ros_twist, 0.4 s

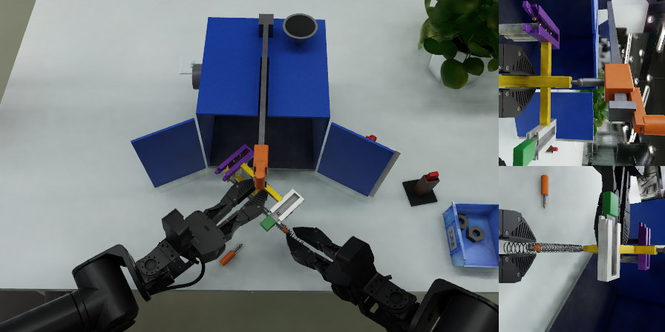R 417 -76 61, 61 59 -53, 71 -71 2, 15. L 492 -2 136, 70 -71 -7, -71 -70 -2, 14. Camera 159 4 871, 46 2 -89, 1 -100 -1

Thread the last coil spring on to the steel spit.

right_twist: {linear: {x: 0.019, y: 0.018, z: 0.002}, angular: {x: 0.00, y: 0.00, z: 0.00}}
right_gripper: {position: 0.000}
left_twist: {linear: {x: 0.000, y: 0.000, z: 0.000}, angular: {x: 0.00, y: 0.00, z: 0.00}}
left_gripper: {position: 0.000}
